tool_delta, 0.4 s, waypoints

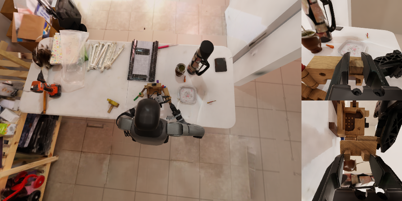R 154 978 183, -49 -3 87, 0 -100 -4, 43. L 129 916 216, 95 14 27, 27 5 -96, 20. Camera 1044, -1 98 21, 100 1 0

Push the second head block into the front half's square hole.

R500500500500500500486 L501499507501500500486
